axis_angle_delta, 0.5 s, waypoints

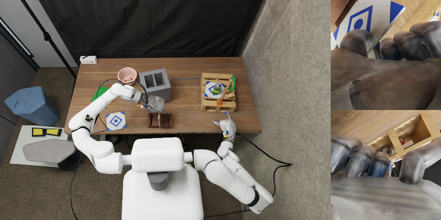R 387 -424 90, 72 44 -53, -45 88 12, 95, tips -57 -118 216, -67 -232 217, -19 -163 137, 1 -167 131, 22 -172 125. L 416 -6 176, 26 -9 -96, -3 -100 9, 4, tips -37 154 210, -38 182 214, -11 152 136, 10 155 132, 31 158 127. Camera -188 -30 1350, 46 -1 -89, -4 -100 -1

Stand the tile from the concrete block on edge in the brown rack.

right position: -0.1 0.0 0.0; rotation: 0.72 0.64 -0.26 0.1; thumb: 0.0 0.0 0.0; index: 0.0 0.0 0.0
left position: 0.1 0.2 -0.6; rotation: 0.93 -0.21 0.30 0.2; gripper: 0.0; index: 0.0 0.0 0.0
